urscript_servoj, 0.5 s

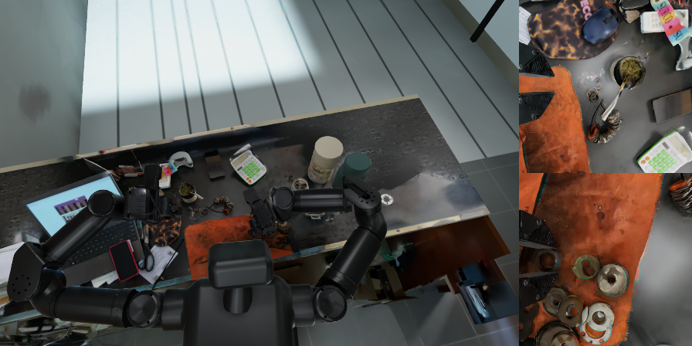R joints 81 -141 -69 -120 -161 28 -68, 301 -69 33, -1 1 -100, 38 -93 -1, 28. L joints 81 96 98 -130 174 44 77, 343 237 206, 25 -17 -95, -5 -98 17, 18. Camera -93 -48 1276, 48 -2 -87, -3 -100 0
servoj([1.4200, -2.4617, -1.1985, -2.1017, -2.8127, 0.4969, -1.1797]) # right
rq_move(186) # right
servoj([1.4206, 1.6793, 1.7126, -2.2630, 3.0296, 0.7670, 1.3439]) # left
rq_move(211) # left

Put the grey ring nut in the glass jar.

servoj([1.3859, -2.4504, -1.2148, -2.1202, -2.8512, 0.5068, -1.2020]) # right
rq_move(206) # right
